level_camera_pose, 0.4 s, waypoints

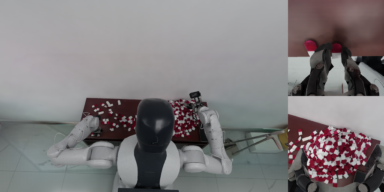R 394 1088 633, -21 57 79, 96 -3 27, 120. L -358 1383 475, 1 100 0, 100 -1 -1, 17. Camera 1403, 2 85 53, 100 -3 0
R599772408479557579596497527120 L411846369501600500600499499017

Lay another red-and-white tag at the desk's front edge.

L410848368501600501600500497002
